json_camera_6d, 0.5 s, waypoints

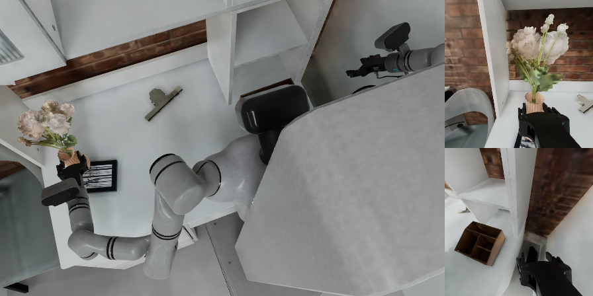R 438 -263 1143, -37 -13 92, 75 -62 21, 64. L -480 36 1121, -38 -69 61, 91 -38 14, 50. Camera 1203, 0 -34 -94
{"right": {"position": [0.438, -0.263, 1.143], "rotation": [-0.545, -0.771, -0.330, 0.752, -0.623, 0.214], "gripper": 0.064}, "left": {"position": [-0.480, 0.036, 1.121], "rotation": [-0.139, -0.610, -0.780, 0.913, -0.384, 0.137], "gripper": 0.050}}

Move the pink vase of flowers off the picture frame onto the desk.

{"right": {"position": [0.438, -0.263, 1.143], "rotation": [-0.545, -0.771, -0.330, 0.752, -0.623, 0.214], "gripper": 0.064}, "left": {"position": [-0.499, -0.032, 1.150], "rotation": [-0.123, -0.621, -0.774, 0.932, -0.341, 0.126], "gripper": 0.009}}
